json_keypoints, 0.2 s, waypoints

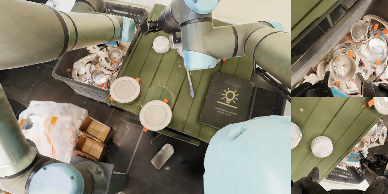R 554 103 159, 33 42 -84, -45 86 25, 87. L 589 328 -15, -1 -2 -100, -56 83 -1, 50. Camera 77 3 765, 34 15 -93, 18 -98 -9
{"right": {"points": [514.3, 52.0, 260.5, 578.2, 56.5, 145.7, 530.4, 148.6, 172.8]}, "left": {"points": [590.3, 330.0, 104.6, 569.4, 356.4, -15.8, 608.6, 298.7, -15.0]}}

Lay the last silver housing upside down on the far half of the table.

{"right": {"points": [514.2, 52.0, 260.5, 578.2, 56.4, 145.7, 530.2, 148.8, 172.9]}, "left": {"points": [589.1, 328.9, 71.3, 558.8, 373.2, -48.7, 620.2, 285.3, -48.8]}}
